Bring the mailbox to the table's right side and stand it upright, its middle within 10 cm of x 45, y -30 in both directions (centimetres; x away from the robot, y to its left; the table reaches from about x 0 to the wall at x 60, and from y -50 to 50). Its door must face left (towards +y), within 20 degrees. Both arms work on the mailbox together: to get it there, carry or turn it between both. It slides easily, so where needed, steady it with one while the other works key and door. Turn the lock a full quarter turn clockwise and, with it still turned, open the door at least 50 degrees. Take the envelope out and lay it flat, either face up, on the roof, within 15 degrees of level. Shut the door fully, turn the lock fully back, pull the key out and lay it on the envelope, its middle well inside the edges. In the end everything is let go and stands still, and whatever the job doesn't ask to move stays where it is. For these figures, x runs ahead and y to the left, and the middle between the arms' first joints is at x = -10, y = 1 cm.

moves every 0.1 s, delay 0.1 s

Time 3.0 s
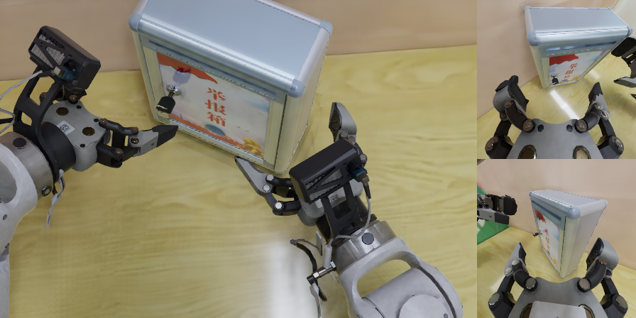C572 R509697329449499586586499551121e566702199 L472697337561542568578487438121e429695219

R499498527 L517500527
R499498531 L519500530
R500498521 L513499519
R500498514 L509499512
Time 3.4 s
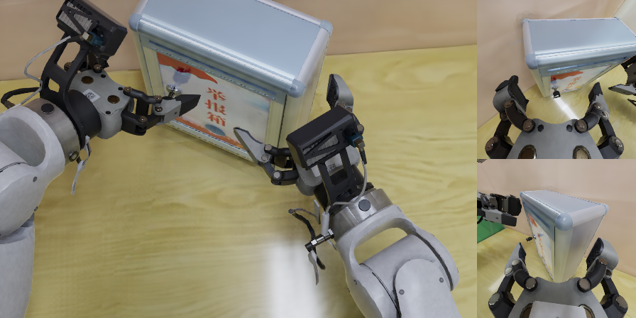C572 R509697338449499586586498551121e564703207 L478697346561541568577487438121e432692227

R500499513 L507501512
R496498511 L510501507
R492498507 L510500500
R489499504 L510501497
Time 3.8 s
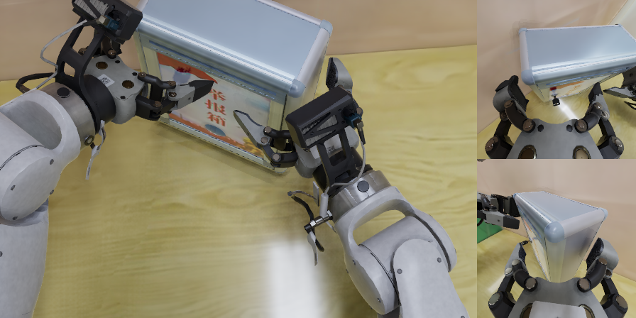C572 R509697342449499586586499551121e563702211 L482696349561541568578487438121e434691230

R489499503 L510501497
R487498501 L511501497
R484498499 L514500496
R484493497 L513495496
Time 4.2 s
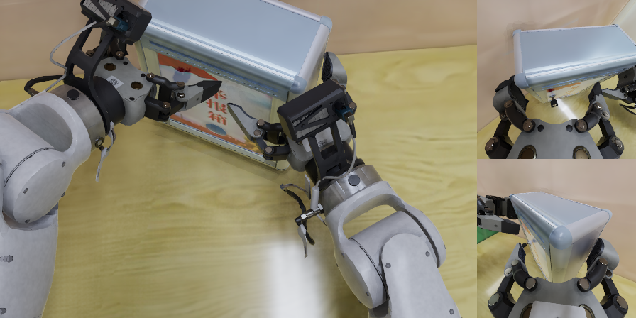C572 R508697344451499587587498549122e562702213 L483696349559542569579488439121e435691230

R484488495500497501500 L512490496
R484482494500497501500 L512485496501503499500
R484477494501497502500 L512480497502503499500
R485479494503496503500 L512485498502503499500
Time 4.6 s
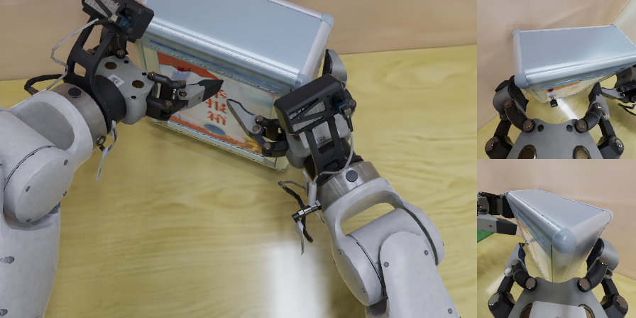C572 R508696345452502588588498548122e561702213 L483694349558543569579488440121e436691230

R485485495503496503500 L512491498501503498500
R485488495502496502500 L512496497501503498500
R485489495502496502500 L512497497501503499500
R485488495502496502500 L512496497501503499500
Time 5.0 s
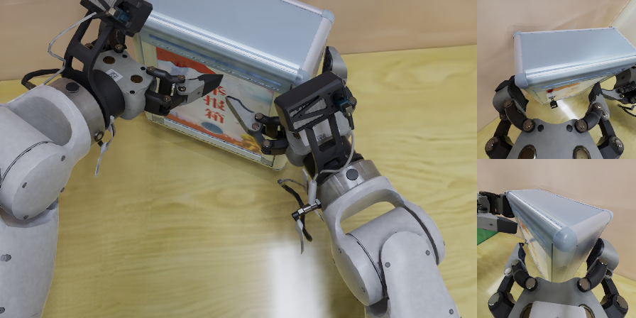C572 R507695345452502588588499548122e560702213 L483692349558543569579488440121e436691231

R485488495503496502500 L511497496501503499500
R486488495503496502500 L511497496501503499500
R486488495502496502500 L512497497501503499500
R485488495502496502500 L511497497501503499500
R485488495502496502500 L511497496501503499500
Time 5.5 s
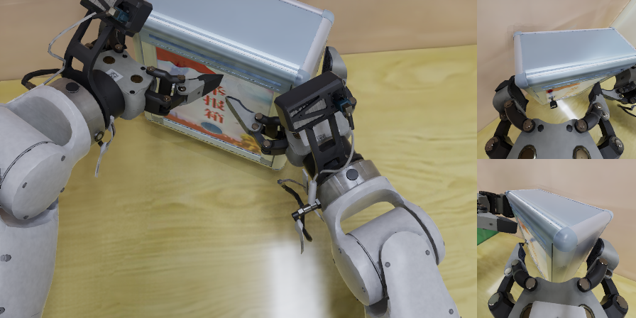C572 R507695345452502588588499548122e560702213 L483692349558543569579488440121e436691231

R486487495503496502500 L512496496501503499500
R486487495503496502500 L512496497501503499500
R486487495503496502500 L511497497501503499500
R486488495502496501500 L511497497501503499500
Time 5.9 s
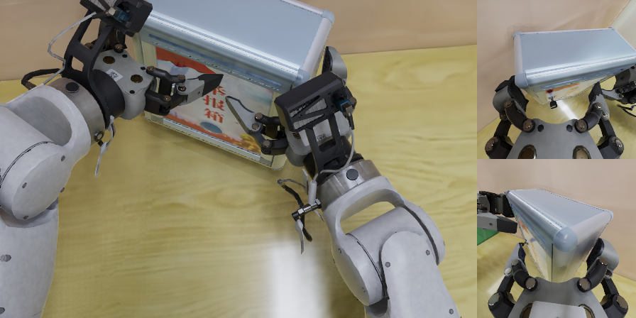C572 R507695345452501588588499548122e560702213 L483692349558543569579488440121e436691231

R486488495502496501500 L511497496501503499500
R486488495503496502500 L511497496501503499500
R486487495503496502500 L511497496501503499500
R486488495502496502500 L511498497501503499500
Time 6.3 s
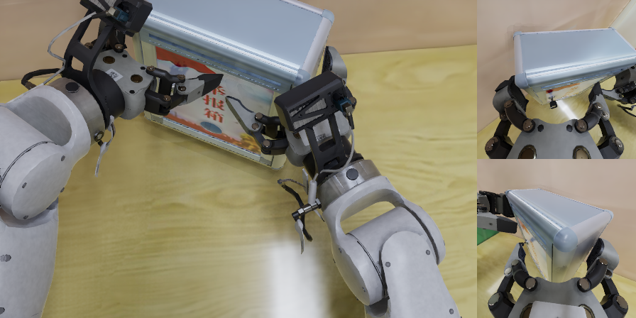C572 R507695345452501588588499548122e560702213 L483692349558543569579488440121e436691231

R486489495502496501500 L511498497501503499500
R486488495503496502500 L511497496501503499500
R486487495503496502500 L511497496501503499500
R486488495502496502500 L511497496501503499500
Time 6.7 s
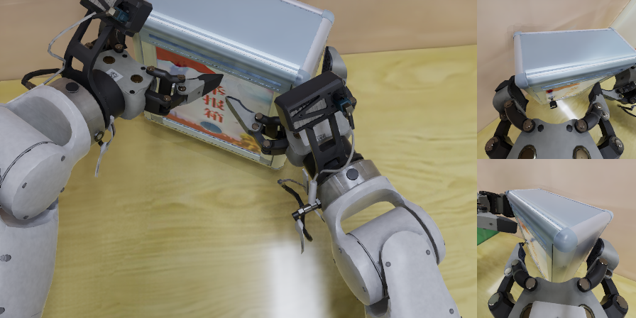C572 R507695345452502588588499548122e560702213 L483692349559542569579488440121e436691231

R486488495502496501500 L511498496500503499500
R486488495502497501500 L511498497500503499500
R486487495503497502500 L511497497501503499500
R486487495503496502500 L511496497501503499500
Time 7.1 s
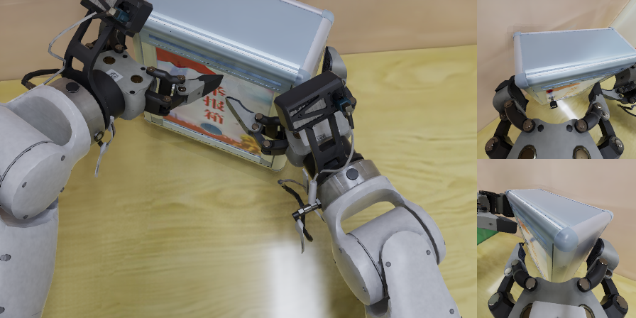C572 R507695345452502588588499548122e560702213 L484692349559543569579488440121e436691231

R485488495503496502500 L511496497501503499500
R485489494502496502500 L511496497501503499500
R485488494502496502500 L511496497501503499500
R485488494502496502500 L511496497501503499500
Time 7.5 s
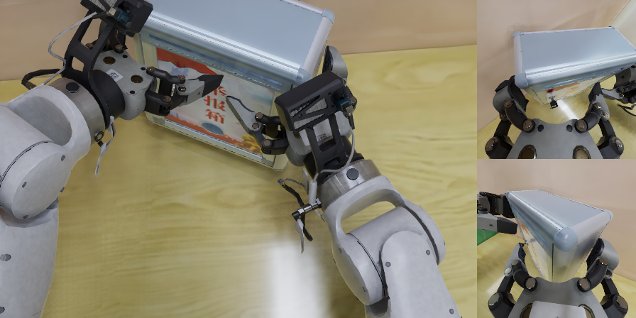C572 R508695345452501588588499548122e560702213 L484692349559543569579488440121e436691231

R485488495502496502500 L511496497501503499500
R485488495502496502500 L511496497501503499500
R490488491502498502500 L517496495501505499500
R495488487503500502500 L522496493501507499500
R500489483503501501500 L528497491501510499500
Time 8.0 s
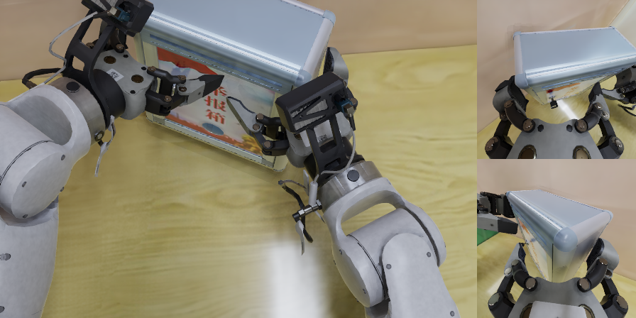C572 R508695344453501589589499547122e561702212 L484692349560543568578488439121e436691231

R503490481502501501500 L530498490501511499500
R505490480502502502500 L533497489501511499500
R505490480502503502500 L534497488501512499500
R507490479502504501500 L537497487501513499500
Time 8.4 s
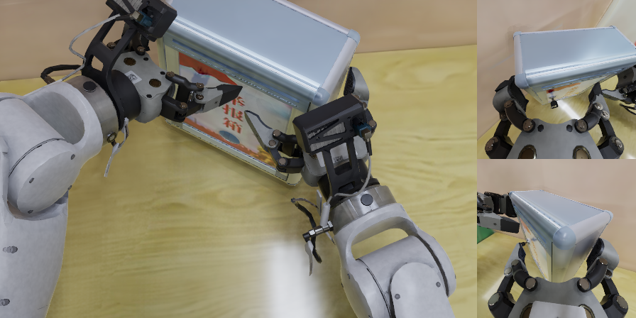C572 R514694340459501591591499541122e561703205 L490692347565543563573488432121e436690233

R507490477502504501500 L538497486501513499500
R508491477502504502500 L540497485501514499500
R508491477502503502500 L540497485501514499500
R509490477502504501500 L542496485501515499500
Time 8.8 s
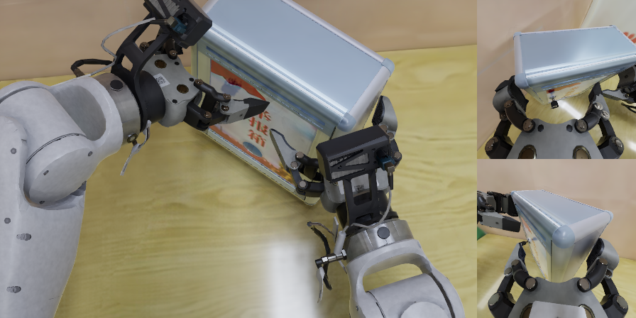C572 R523694332470501595595499530122e562702194 L501692343574543552562489422121e438688236

R510490477503504501500 L543497484501515499500
R509490477503504502500 L543497483501515499500
R509490477502505501500 L544497482501515499500e502490514
R509490478502505501500 L544496482501515499500e500489515
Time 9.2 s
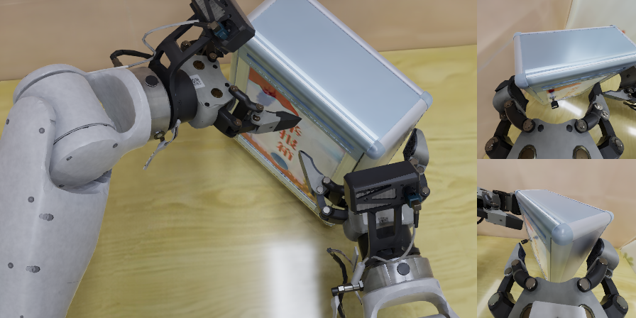C572 R532695324481501598598498519122e563700184 L512692339581543540549489413121e440685240

R507489479503504502500 L543498481501516500500
R507490480503504502500 L542499481501516499500
R508489481503504501500 L543498480501515499500
R507489482502504501500 L543497480500514499500e506486516
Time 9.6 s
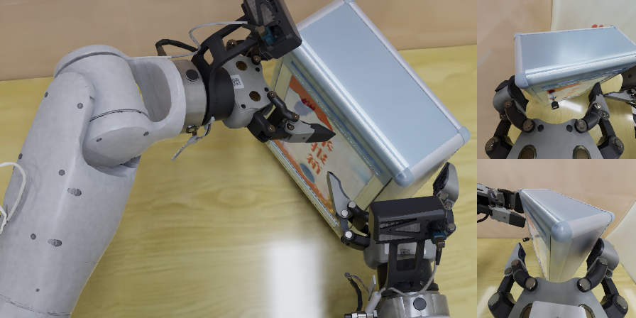C572 R540695316493501600600498507122e562697175 L523693336586544527535490407121e441681246

R506489483502504501500 L542496480500515498500e504484517
R504489485503503502500 L538499480501514499500
R504489487503503501500 L537500479501514500500
R504489488503503501500 L537498479501513499500
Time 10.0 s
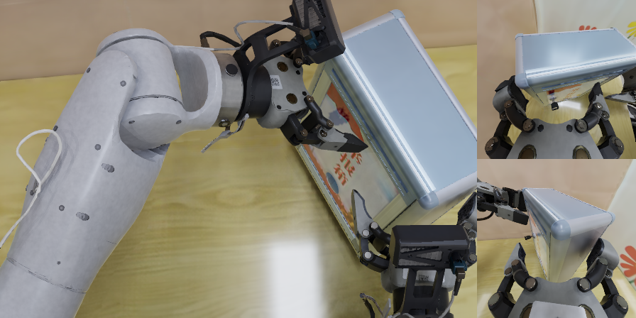C572 R548695309503502600600498497122e561693168 L534692332589543516522490403121e443675252

R502488489503502501500 L535496480501512499500e509483514
R500491491503501501500 L533499480501511499500e506483513
R498492493503500501500 L528503481501511500500
R495494497503499501500 L521507482500509500500
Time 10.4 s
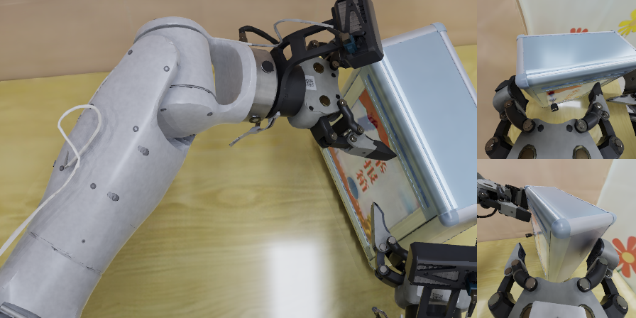C572 R553695305510502599599498490122e560691163 L542692330590543507512491401121e445669257

R492495500504498501500 L517506484500507499500
R489496500504497500500 L511505485500506499500e497495503
R488497499503497500500 L509505486500505499500e493495504
R487498497502496501500 L504506488501505500500
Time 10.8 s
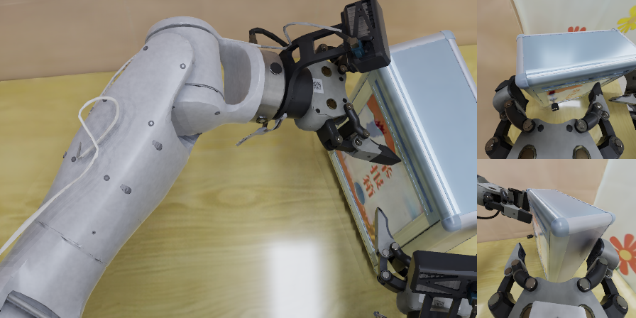C572 R554696304512500599599498488122e559690162 L544694329590543505510491401121e446666259

R487499495501496501500 L501507490500505500500
R489500493500497501500 L501505493500504500500
R492501492 L501503497500503500500
R496501492 L501500499e498489507
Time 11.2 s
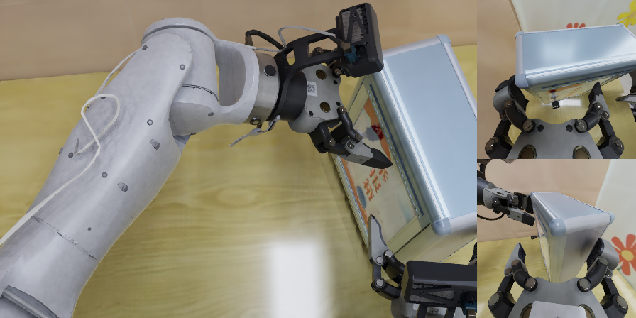C572 R551696302510499600600499490122e560689160 L543696329590543503507491401121e445665260

R498501495 Le495489507
R499501495 L498501502
R500500493 L497501505
R501500492 L497501507
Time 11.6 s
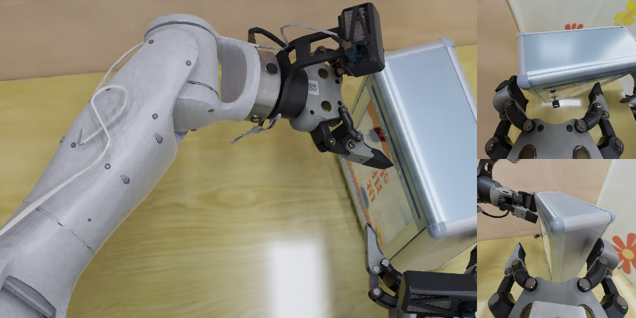C572 R550696300509499600600499491122e560687159 L543696329591542501505491401121e444661262

R501500494 L498500506
R501500496 L499500503e500492504
R501500498 Le498494503
L497503501
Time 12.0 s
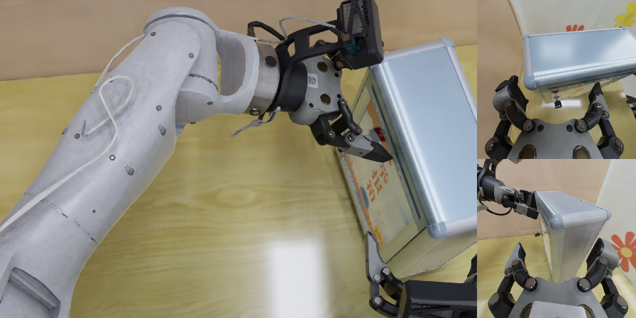C572 R550696298508499600600499492122e560686157 L543696330591542501505491401121e446659263

L497501501
L498501502
L499501501
hold
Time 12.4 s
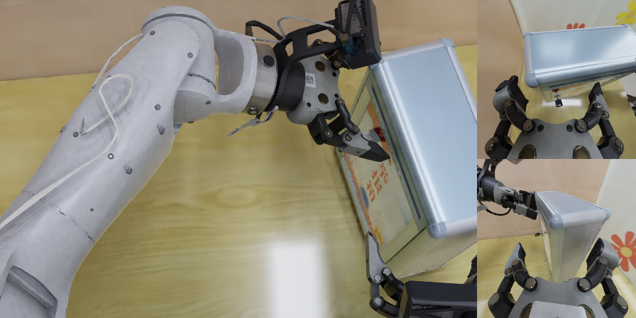C572 R551696298508499600600499492122e560686157 L542696331591542501505491401121e445659263

hold
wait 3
R502504498500498500500 L494501498500499499500
R504508497500496500500 L489502497499498497500
R509518493500492499500 L476508496499494495500
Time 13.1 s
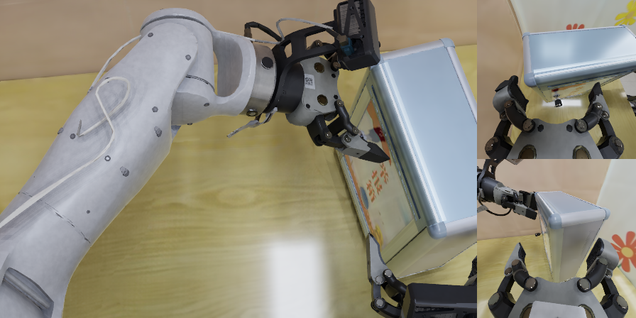C572 R551697297507498600600500493122e562685156 L542696330591541501505491401121e442660263

R512525490500488499500 L468511494499492493500
R510520492499493498500 L476510494499495496500e468512489
R511521492499492498500 L480514494499494494500e473511488
R511525489499488500500 L478517492500493491500
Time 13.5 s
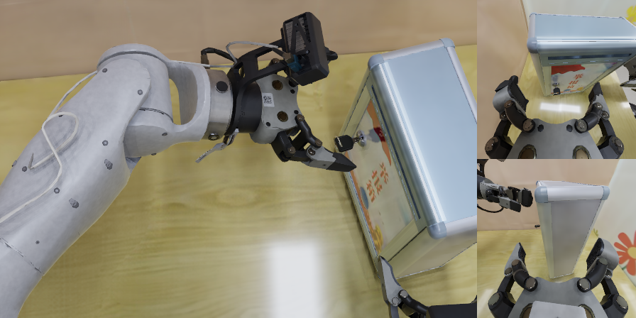C572 R554704294494498600600500506122e571683155 L532698329594533509514489401121e430667257

R517531488498488498500 L477532491497491489460
R514526489499489498500 L485531493497492489460
R510519492500492499500 L492525494498494491460
R507513495499495499500 L493521497499495493460
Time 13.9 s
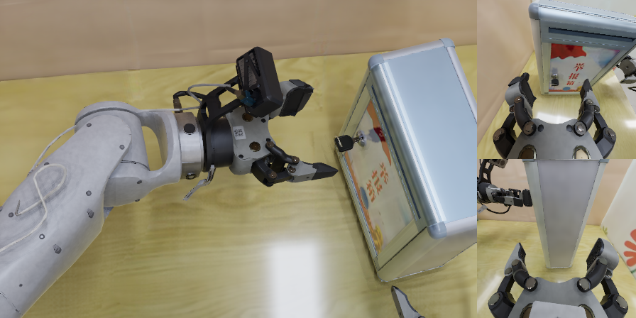C572 R558713290478498598598499522122e580681155 L526707326596519518521485403085e425674250

R504508498499497500500 L495517498499496494472
R503505498 L497516498498496495485e502503498
R502505499500498499500 L498513498499497496500e501501499
R502504499 L498512497500498497500
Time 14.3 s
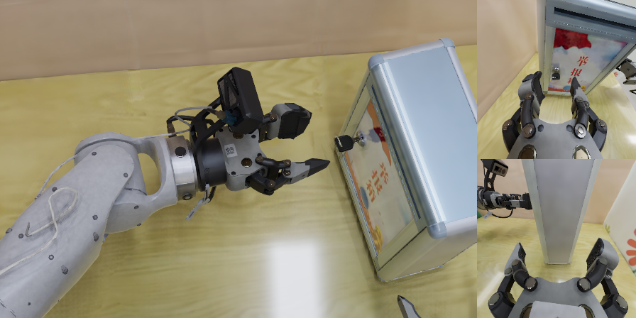C572 R560716288474499597597500526122e583681156 L524713326597510524525481405051e426677248

R502503500 L498509499
R501502500 L499509498499499498500
L499508499499498497500
L499510498499498497500
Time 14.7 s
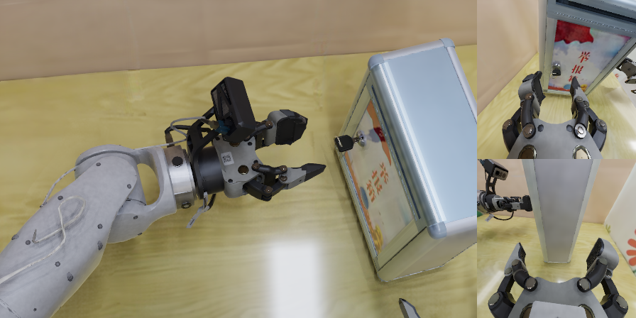C572 R560716288474499596596499526122e584681156 L524715325596506526527480406051e427678247

L499509498
L499505499e499498502
L500502499e497497502
hold
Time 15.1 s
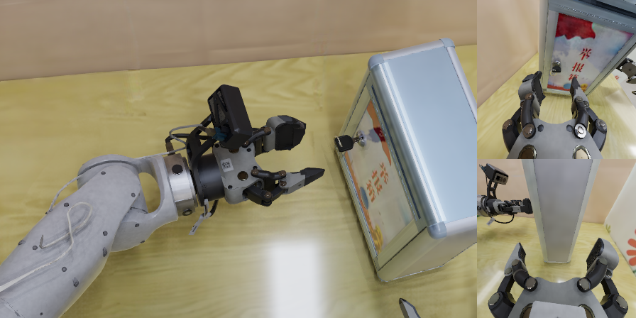C572 R560717288473499596596499527122e584681156 L524717325596504527527479406051e428679247

hold
hold
hold
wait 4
L503500501500499500485
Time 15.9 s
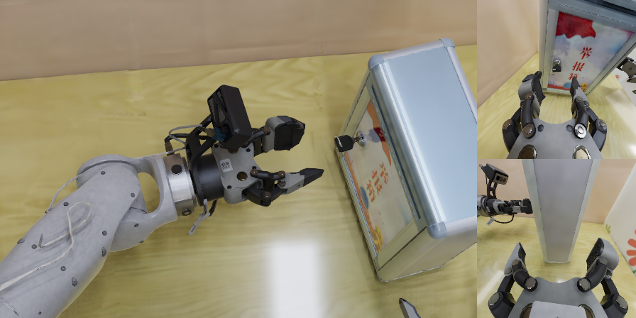C572 R560717288473499596596499527122e584681156 L523718325596505527528479406051e428678247

L507501502500499500485
L514502502499500500490
L517502503
L513500503
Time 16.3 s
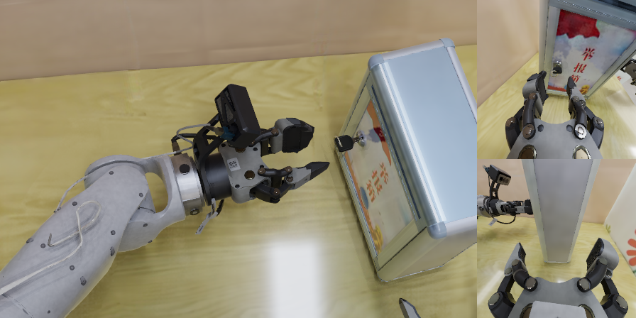C572 R560717288473499596596499527122e584681156 L526718326596505528529478407036e430678248

L511500503
L510500503
L510500501
L509500501500500501500
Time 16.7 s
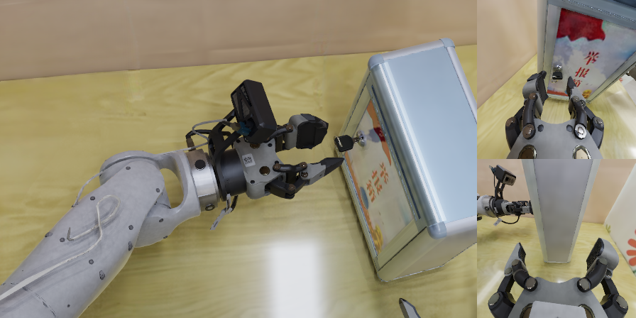C572 R560717288473499596596499527122e584681156 L530719327596505528529478407036e435678249

L507500501
L508499502
L508499502
L507500501
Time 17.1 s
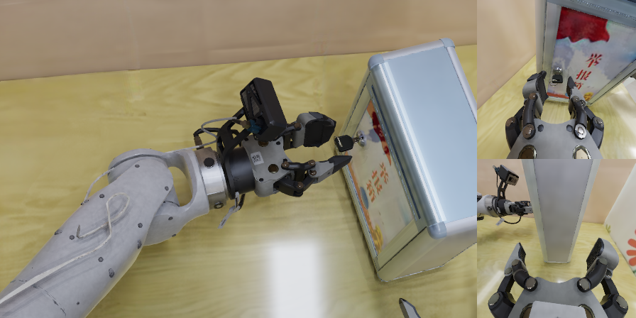C572 R560717288473499596596499527122e584681156 L533719328596506529529479407036e437677250

L504500500500501500464e503495505
L502500500500501500464e501496504
L501501499501500501476
L501501499500500500480
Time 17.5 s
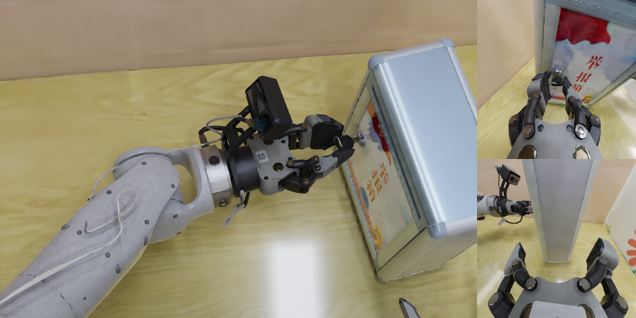C572 R560717288473499596596499527122e584681157 L534718328596505528529479407020e439676251

L500501499500500500480
L501501499500500500480
L501500500
hold
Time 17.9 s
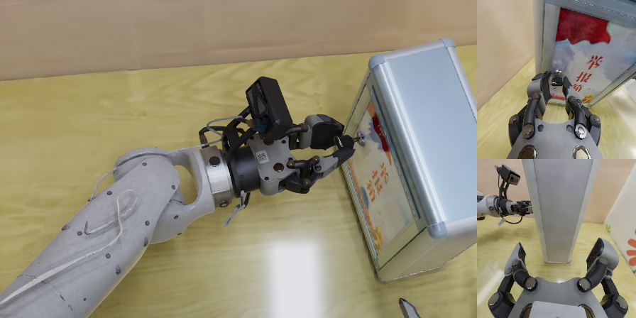C572 R560717288473499596596499527122e584681157 L534719328596505529529479407020e439676251

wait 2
L500500499519501506490
L500500499538502512490
L500501498544503515490
L500501498544504515490
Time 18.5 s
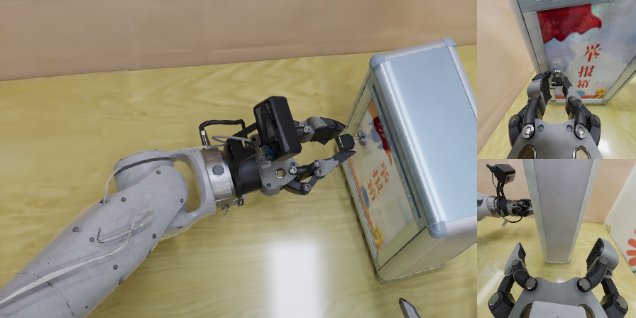C572 R560717288473499596596499527122e584681157 L534719328595505530529508405020e438675252

L499501498544504516490
L500501498545503516490
L500501498544503515490
L499501498544503515490
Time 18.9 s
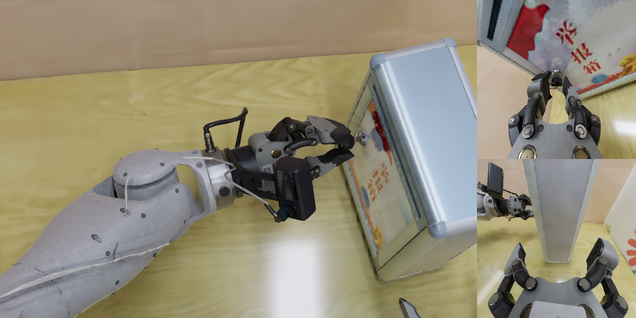C572 R560717288473499596596499527122e584681157 L534719328595505531516576437020e437672254

L499501498544503515490
L500501498544504515490
L493501495525497510490
L486501492506489504490e460503491
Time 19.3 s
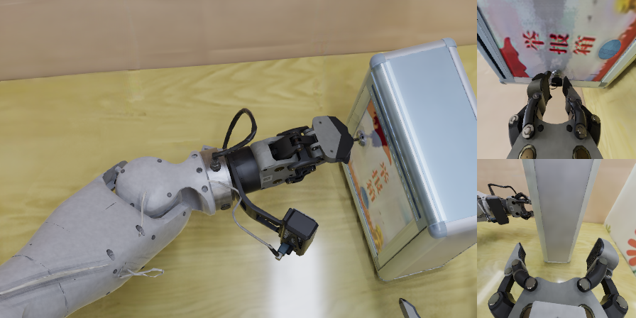C572 R560717288473499596596499527122e584681157 L534720329595504531499599489020e437670256

L480501487500486501490e454506485
L479501485499484499490
L479501482500483500490
L480501481500483500490
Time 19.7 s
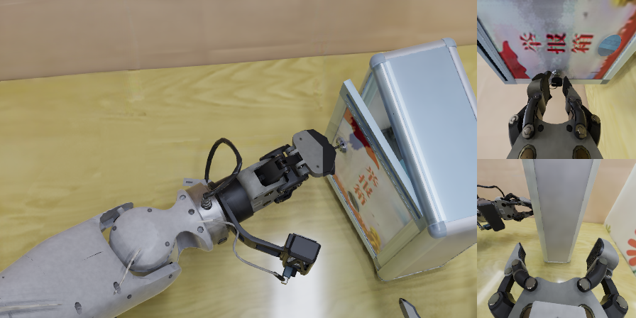C572 R560717288473499596596499527122e584681157 L527719325585505552497600495020e420672251

L482501478499482500490
L483501477499482500490
L485501475500482500490
L487501474500482500490
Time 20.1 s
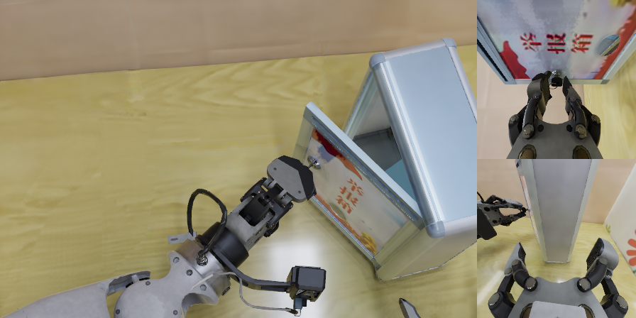C572 R560717288473499596596499527122e584681157 L520719319570505571498600495020e413674246

L490501473499482499490
L492502474499483499490
L498502483499491500490
L500502485499493500490
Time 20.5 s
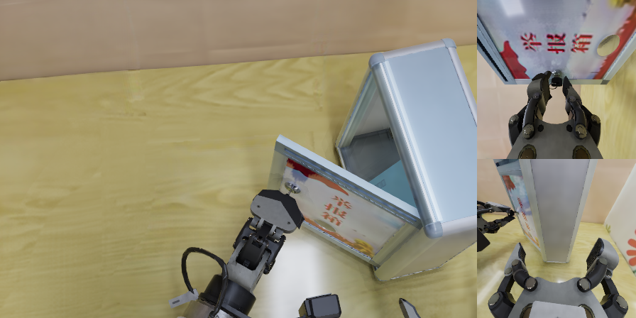C572 R560717288473499596596499527122e584681157 L514719311548504588500600496020e413680239

L498501486500491500490
L499502485500491500490
L501502489499494500490
L501502491499496500490
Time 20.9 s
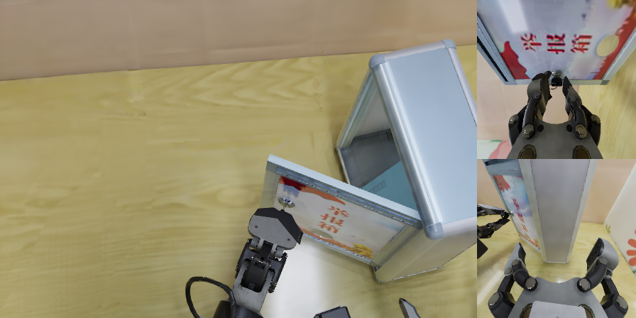C572 R560717288473499596596499527122e584681157 L512719306537503593500600496020e416684236

L502502491499496500490
L502502491500495500490
L502502491500496500490
L502502491499496500490e507510486
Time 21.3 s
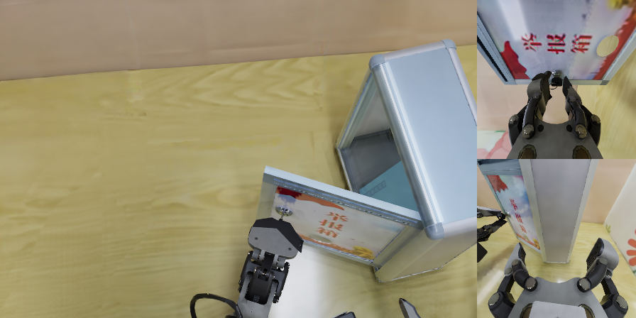C572 R560717288473499596596499527122e584681157 L512719303529503596501600496020e419686234

L501502493499497500490e505509485
L501502495
L501502498
L501502499
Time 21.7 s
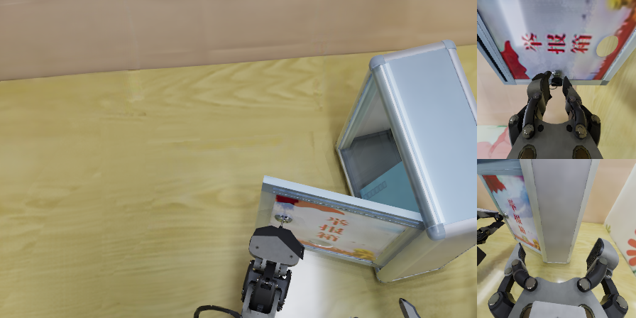C572 R560717288473499596596499527122e584681157 L512719301525503597501600496020e421689230

L501502499
L501501499
L501501499
L501501499
hold
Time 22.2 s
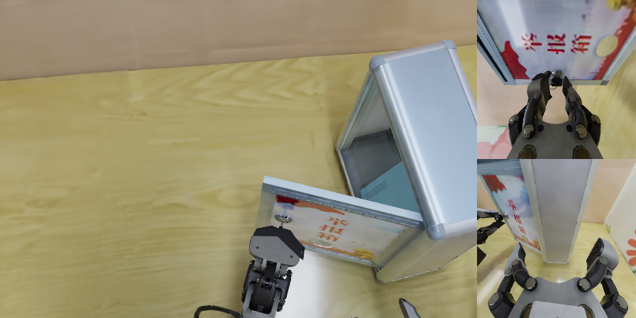C572 R560717288473499596596499527122e584681157 L512719300525503597501600496020e421689229

L501501499500500500522
L501501499500500500522
L500501500500500500519
L499498502500500500505
L499498502
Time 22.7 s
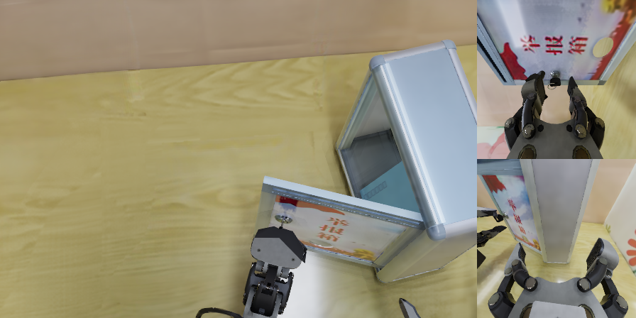C572 R560717288473499596596499527122e584681157 L512720300526504597501600495041e421689229

L499498501
hold
L491500501
L483501501
